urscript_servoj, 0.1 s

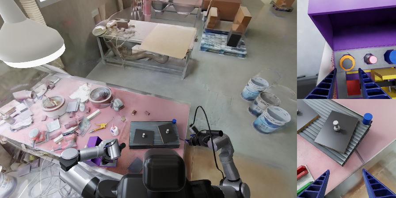R joints -13 -56 -19 -122 -76 87 -101, 398 -294 250, 52 39 -76, 60 -80 0, 61. L joints -63 76 -79 -121 58 90 -62, 299 368 99, 7 49 -87, 99 -14 0, 43. Camera -73 43 1234, 66 -3 -75, -2 -100 2
servoj([-0.2325, -0.9791, -0.3287, -2.1219, -1.3212, 1.5196, -1.7694]) # right
rq_move(104) # right
servoj([-1.1081, 1.3184, -1.3807, -2.1147, 1.0043, 1.5715, -1.0784]) # left
rq_move(150) # left

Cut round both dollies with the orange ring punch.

rq_move(101) # right
servoj([-1.0967, 1.3181, -1.3893, -2.0962, 0.9901, 1.5519, -1.0704]) # left
rq_move(152) # left
